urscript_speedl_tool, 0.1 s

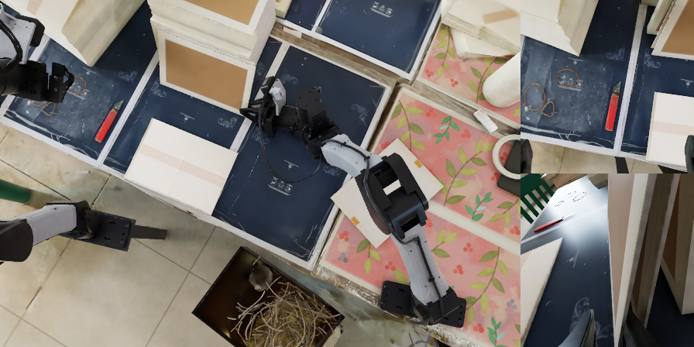R -34 1024 337, -93 24 28, 36 40 84, 19. L -408 749 317, 10 89 44, 97 0 -23, 98. Camera 1062, 0 99 17, 100 0 0

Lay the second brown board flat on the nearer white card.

speedl(in_tool([0.000, 0.000, 0.000, 0.00, 0.00, 0.00]), a=5) # right
rq_move(213) # right
speedl(in_tool([0.000, 0.000, 0.000, 0.00, 0.00, 0.00]), a=5) # left
rq_move(0) # left
